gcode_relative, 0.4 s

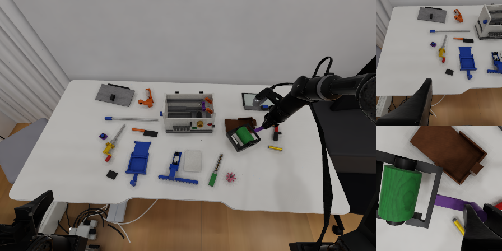R 419 -289 101, 14 12 -98, 68 -73 0, 16. L 84 305 340, 76 0 -65, -2 -100 -2, 100. Camera 22 -2 684, 54 2 -84, 3 -100 0

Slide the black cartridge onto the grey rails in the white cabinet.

T1 G91 G1 X34.4 Y5.5 Z-3.1 A-0.1 B0.0 C-11.3 S0.0
